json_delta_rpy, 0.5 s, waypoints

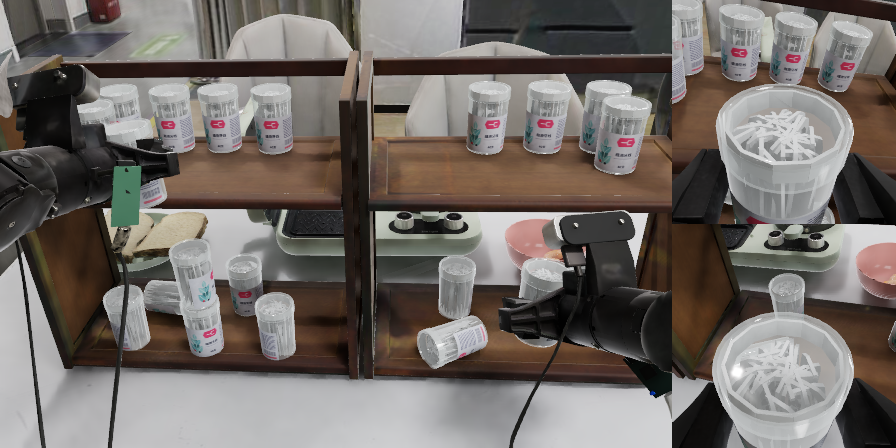R 292 -195 195, 82 28 -49, 28 -96 -8, 49. L 313 225 347, 94 -11 -32, -7 -99 13, 49. Camera -249 -31 604, 86 8 -50, 7 -100 -3

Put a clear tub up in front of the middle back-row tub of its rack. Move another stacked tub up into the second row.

{"right": {"position": {"x": 10.9, "y": -20.4, "z": 117.0}, "rotation": {"roll": -2.1, "pitch": 5.7, "yaw": -10.0}, "grip": 0.46}, "left": {"position": {"x": 117.6, "y": 21.5, "z": 8.4}, "rotation": {"roll": 3.9, "pitch": -4.8, "yaw": 12.4}, "grip": 0.46}}
